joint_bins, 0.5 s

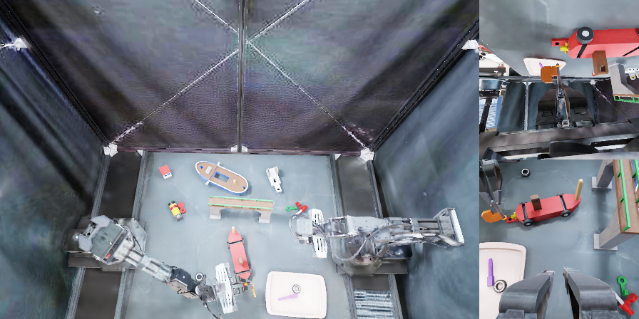R joints -1 -42 47 0 50 0, 0 -203 203, 0 57 -82, 100 0 0, 9. L joints -27 16 20 67 31 85, -144 -40 109, 16 -74 -66, 97 24 -3, 7. Camera -222 6 1251, 44 0 -90, 2 -100 1

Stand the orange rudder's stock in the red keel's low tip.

128 128 128 128 128 128 36 128 131 133 133 126 125 0
